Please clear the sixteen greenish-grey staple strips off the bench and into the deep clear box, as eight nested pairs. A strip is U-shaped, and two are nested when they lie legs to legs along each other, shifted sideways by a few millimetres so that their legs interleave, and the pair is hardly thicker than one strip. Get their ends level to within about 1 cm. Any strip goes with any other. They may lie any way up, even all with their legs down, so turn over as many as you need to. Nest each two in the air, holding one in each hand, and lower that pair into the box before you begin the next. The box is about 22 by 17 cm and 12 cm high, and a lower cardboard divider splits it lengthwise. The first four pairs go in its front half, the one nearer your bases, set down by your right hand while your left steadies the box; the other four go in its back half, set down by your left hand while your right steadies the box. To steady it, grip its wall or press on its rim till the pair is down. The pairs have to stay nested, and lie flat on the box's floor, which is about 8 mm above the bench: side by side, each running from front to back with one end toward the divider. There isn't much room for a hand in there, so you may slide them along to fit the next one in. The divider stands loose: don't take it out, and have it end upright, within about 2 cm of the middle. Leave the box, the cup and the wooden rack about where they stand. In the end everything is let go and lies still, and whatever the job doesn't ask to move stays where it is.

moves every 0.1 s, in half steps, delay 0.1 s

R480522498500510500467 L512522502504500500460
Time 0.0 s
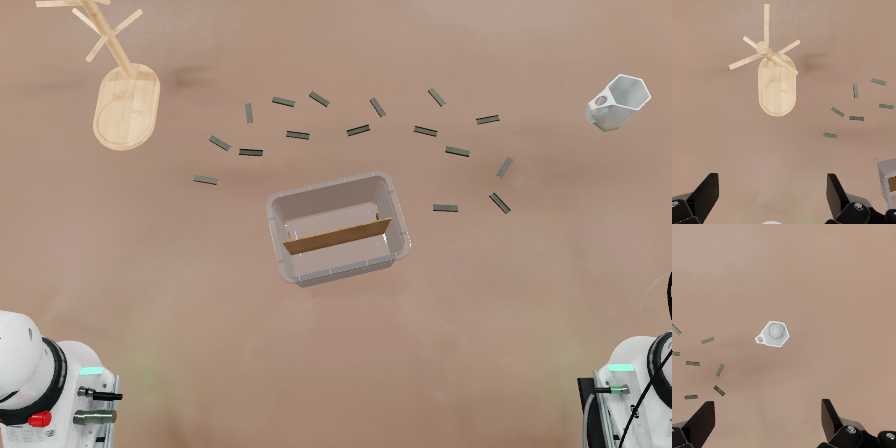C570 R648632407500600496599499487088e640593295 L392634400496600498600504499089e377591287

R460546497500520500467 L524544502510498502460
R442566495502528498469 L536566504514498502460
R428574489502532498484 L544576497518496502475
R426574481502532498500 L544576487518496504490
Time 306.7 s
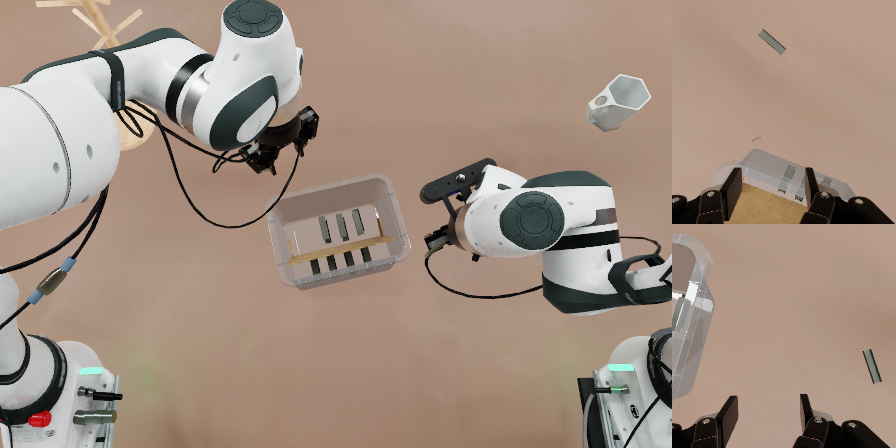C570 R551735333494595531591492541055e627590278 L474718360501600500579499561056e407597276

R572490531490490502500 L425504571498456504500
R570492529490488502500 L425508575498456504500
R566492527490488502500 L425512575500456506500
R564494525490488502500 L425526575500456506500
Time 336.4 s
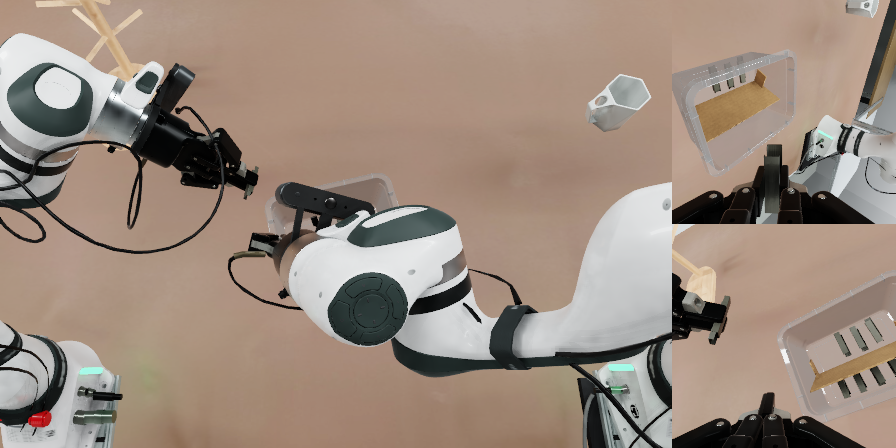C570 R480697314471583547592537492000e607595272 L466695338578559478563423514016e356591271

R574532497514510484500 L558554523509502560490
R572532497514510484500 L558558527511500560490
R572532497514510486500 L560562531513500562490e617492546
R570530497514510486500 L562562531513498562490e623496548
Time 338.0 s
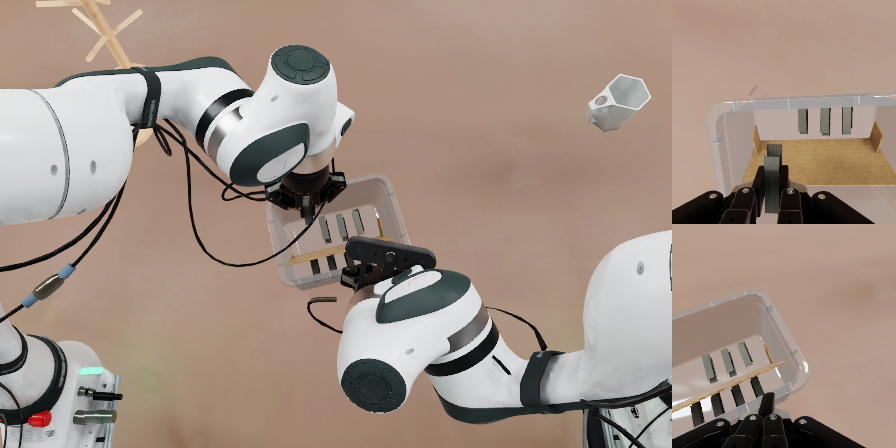C570 R519721313512578561598499481000e606596269 L485723337496599490598506519016e406596280

R484520526510504504500 L516518526512502518490
R480518524510504504500 L514516526512504518490
R478518524510504504500 L516516524512504516490
R476518524510502504500 L516516524512504516490
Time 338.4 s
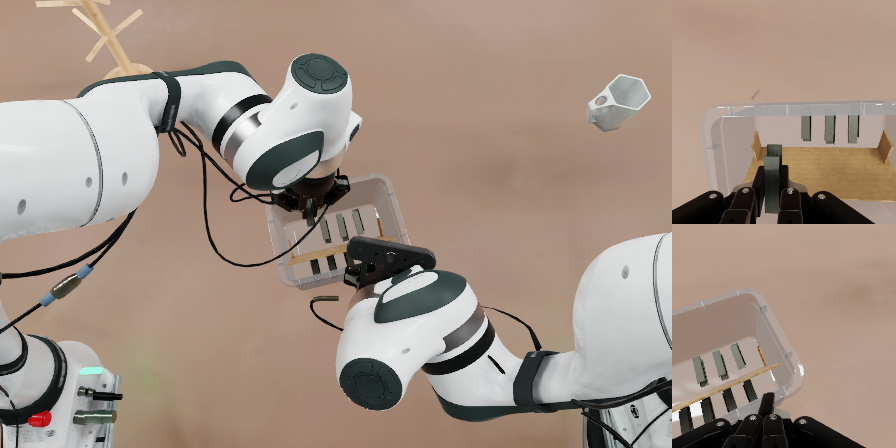C570 R520724314515577562598497480000e604596268 L486727338491599491597510520016e411599280

R474514520508502506500 L516510522512504514490
R472510518508502508500 L516506520512506512490
R470508516508502508500 L516500520510506510490
R470506514508502508500 L516498518510506510490
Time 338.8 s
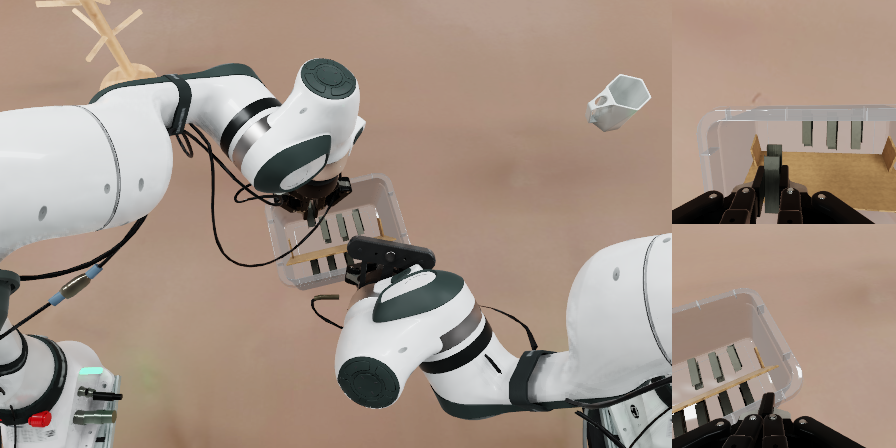C570 R521725315516577562598496480000e603597268 L486728339489599492597513520016e413600280

R470506514508502508500 L514498518510506510490
R470506514508502508500 L514498518510506510490
R474506514508500506500 L514500516510504508490
R480504512506500504500 L512500514506502506490
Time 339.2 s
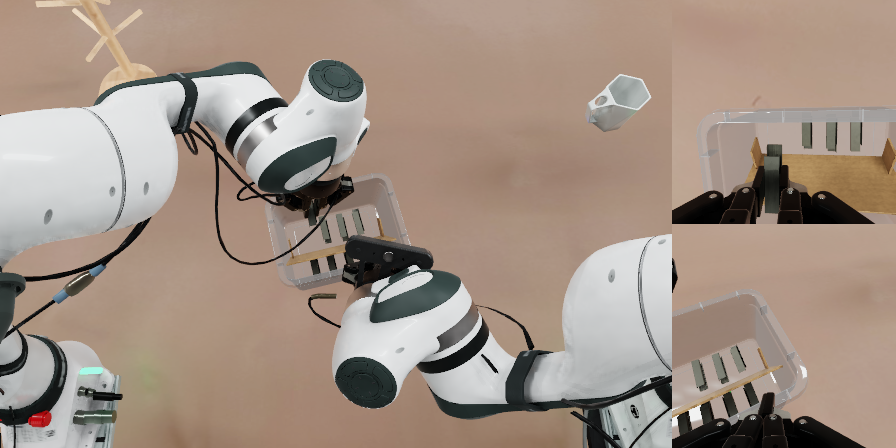C570 R519725316515576563598498479000e602598268 L487728339486599494597515519016e415601279

R488502508 L506502510
R494500504 L500500506
R500496502 L496498504
R504496500 L494496500
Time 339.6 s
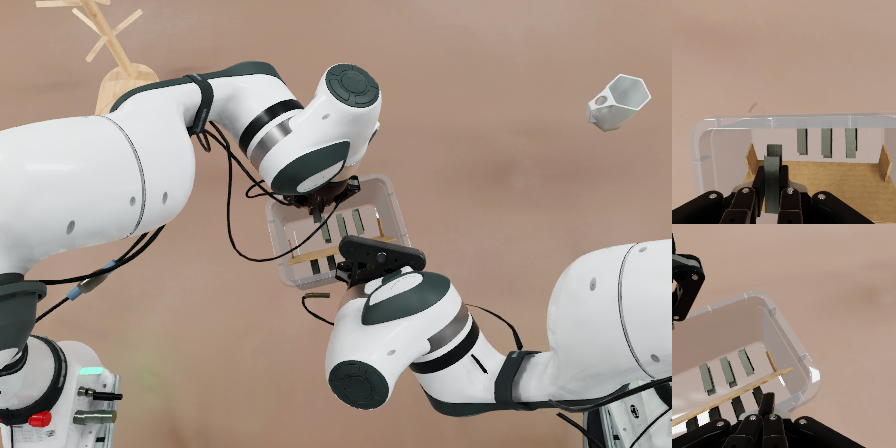C570 R517726317514575565598500479000e599599267 L488729341484599497597517519016e418602279

R504496498 L496496496
R504496498 L498496494
R504496496 L498496494
R504496496 L498496494
R504496496 L498496494
R504496496 L498496494
R504496496 L498496494
R504496498 L498496494
R504496498 L498498494
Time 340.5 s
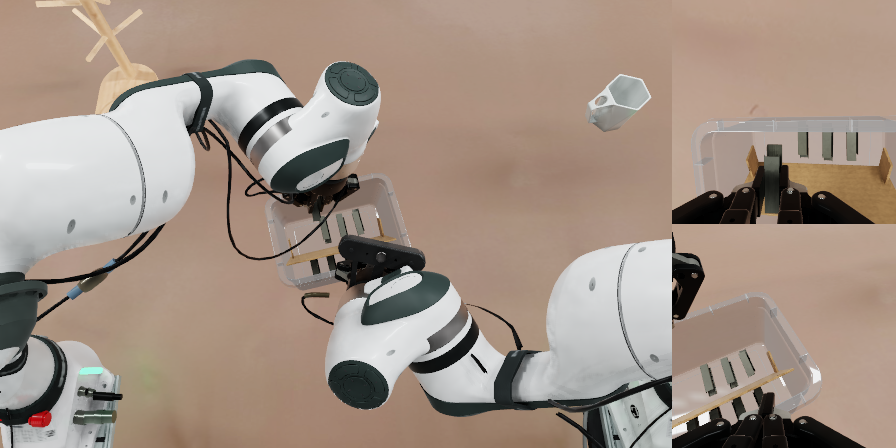C570 R517726317514575565598500479000e599599267 L488728342484599497597517519016e418602279

R506496498 L498500494
R506498498 L498502494
R506500498 L498502496
R506500500
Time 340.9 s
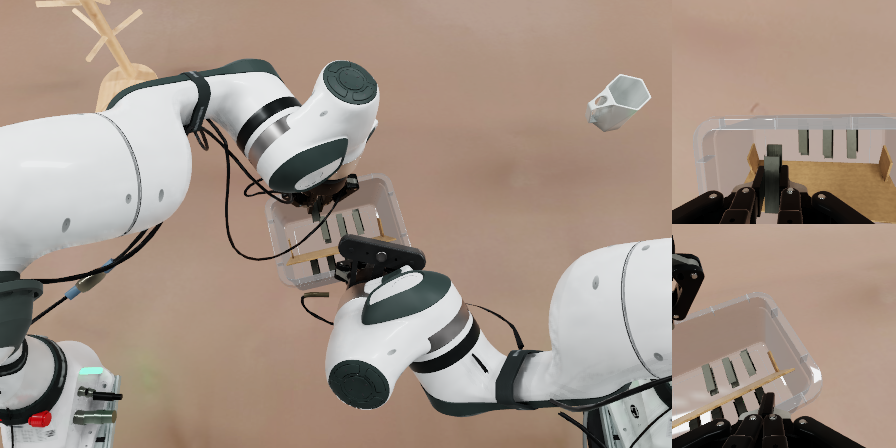C570 R516726317513575565598501479000e600599267 L488728341484599496597517519016e417602279

R506502500
hold
hold
hold
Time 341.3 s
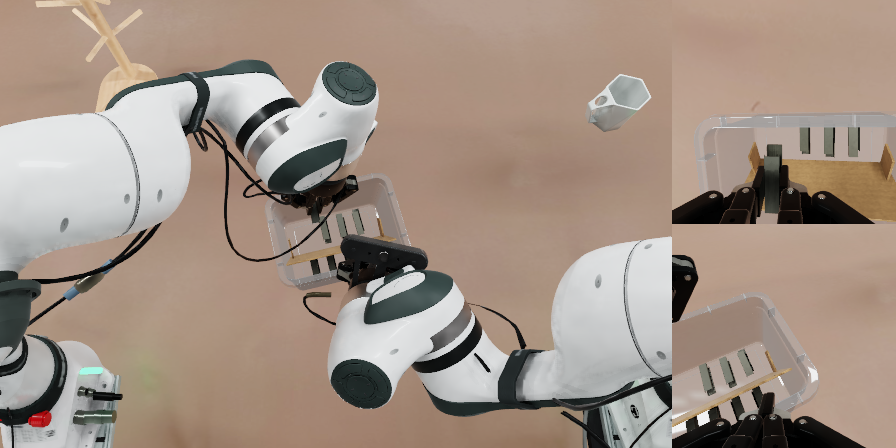C570 R517726317514575564598500479000e600598267 L488728341484599496597517519016e417602279

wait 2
R500498504500496500500 L502502504502498498490
R502498508500494500500 L500502504
R504500510500492500500 L500502506502494498490
R508500512500490500500 L500502506502490498490
R506508508498492500500 L498518506502490500490
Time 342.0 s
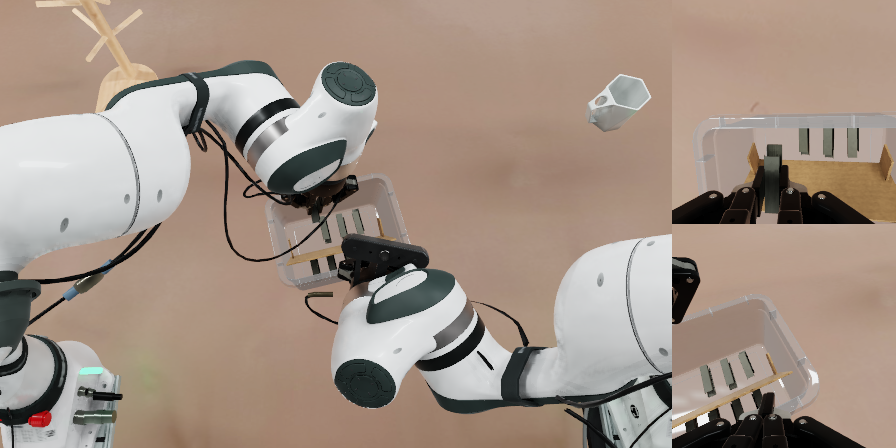C570 R518726318512575565598500481000e601598268 L488728341484599496597516519016e417602279

R504516506 L496534504502492500490
R502520502 L494562504500494500490
R498522502 L494588504500494500490
R496520502 L494606502
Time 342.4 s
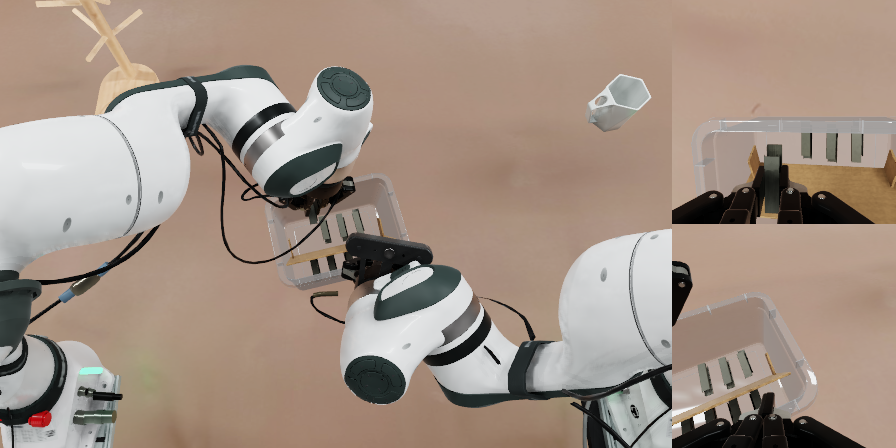C570 R519727318511575565599500483000e602598268 L486731341484599497596516521016e417602279

R494520504 L498614502e572550491
R494518504 L502594504e566548489
R492520506 L502582506
R492522506 L504568508
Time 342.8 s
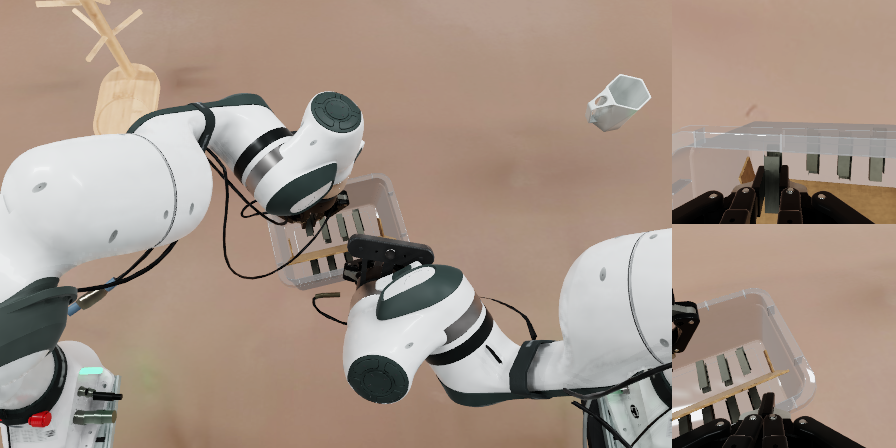C570 R519728318511576564599500484000e602598268 L484744340484599496596516523016e423606279

R492524506 L506558506
R492522506 L506554504
R490520506 L506548502
R490520506 L506544502e536532484
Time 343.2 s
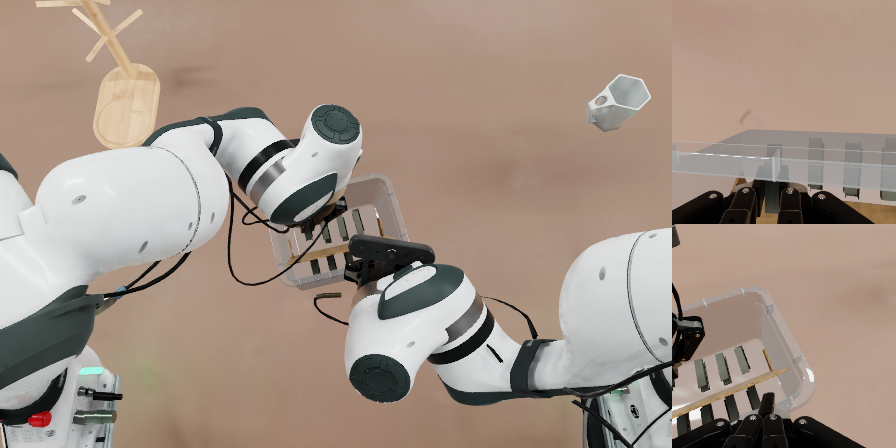C570 R520729318510576564599500484000e602598268 L483751340484599496596517523016e427609279

R488518506 L506538504e534528484
R490518506 L506536506
R490516506 L506534508
R490512506 L506528508
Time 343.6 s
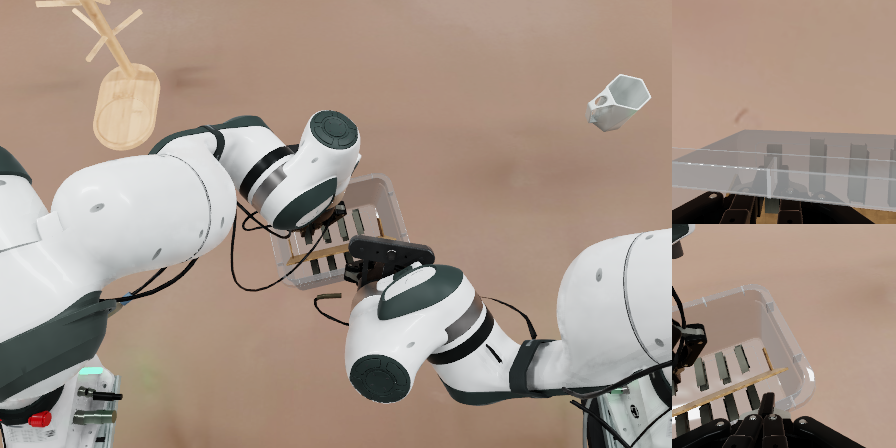C570 R520730318510576564599500484000e601598268 L483754339484599495596517523016e429611278

R488506506 L506528508
R500500500500500500500 L500500500500500500490
L500500500
hold
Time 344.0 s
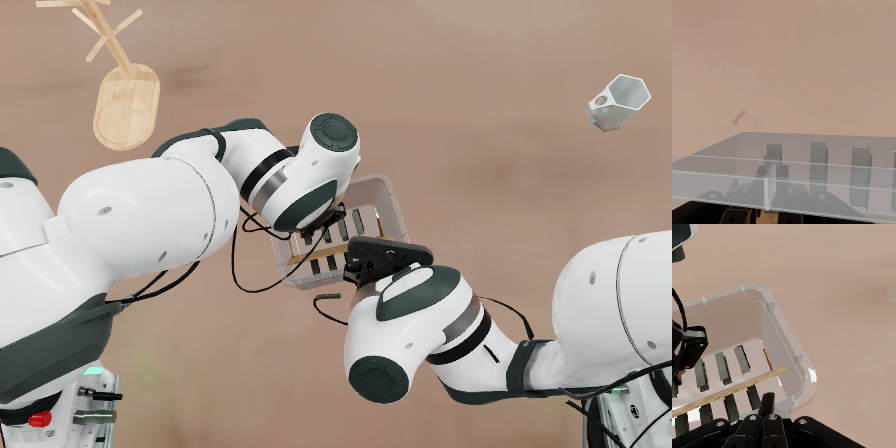C570 R519730318510576564599500484000e600599268 L483755339484599496596517522016e429611278

hold
hold
Le500500504
R498498500 L504508502
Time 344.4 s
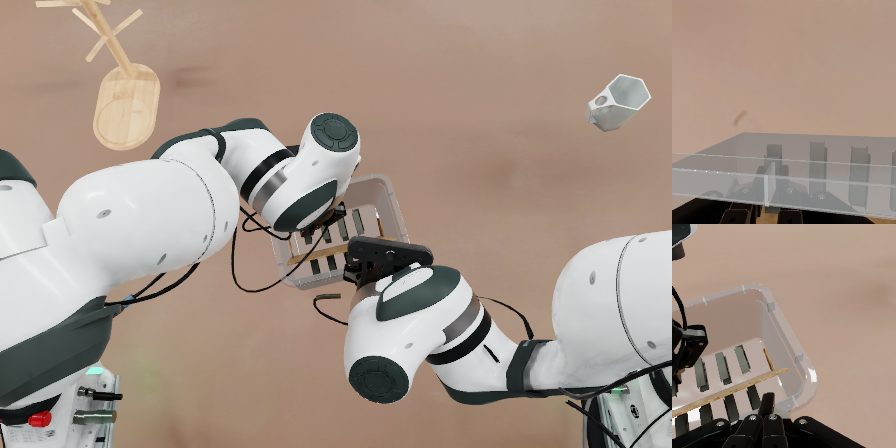C570 R519730318510576564599500484000e600599268 L483754340484599496596517522016e429611278

R494496502 L508512506500496498490e516514494
R492496502502502500500 L510512506e518516494
R492500502 L508518506
R494506502 L504524508
